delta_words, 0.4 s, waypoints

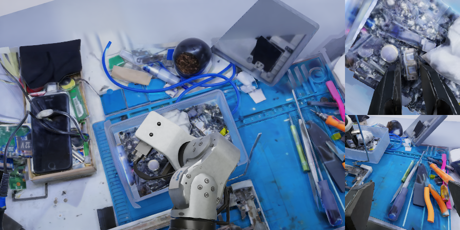R 306 658 93, -56 32 76, 81 2 59, 80. L -2 759 185, -35 91 22, 55 1 83, 20. Camera 789, 0 95 33, 100 0 0

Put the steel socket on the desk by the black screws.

R right 0 L down 2 close 20
